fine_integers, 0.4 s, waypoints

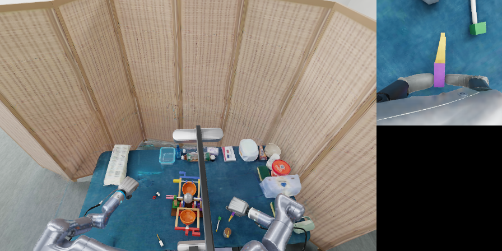R 315 -269 49, -8 7 -99, 57 82 1, 13, tips -10 102 112, -23 123 133, -28 81 85, -45 83 78, -63 85 72. L 400 328 183, 0 0 -100, 91 -42 0, 24, tips -5 93 118, 14 119 146, 16 84 79, 34 90 74, 51 88 66. Camera -97 30 1247, 69 -3 -72, -4 -100 0
31480,-26935,4875,-9018,-29057,-702,1315,-960,10201,11201,-2321,12297,13270,-2818,8149,8527,-4506,8254,7777,-6313,8528,7250,40035,32829,18330,26477,16840,9,2364,-495,9300,11845,1433,11905,14588,1631,8417,7936,3416,8956,7374,5146,8760,6634

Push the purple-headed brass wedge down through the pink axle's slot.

31533,-26986,5497,-9015,-29082,-708,0,-960,10200,11203,-2321,12296,13270,-2818,8149,8527,-4506,8254,7777,-6315,8529,7255,40034,32850,18306,26479,16836,1,2893,-497,9304,11837,1434,11865,14574,1631,8417,7936,3414,8958,7371,5146,8760,6634
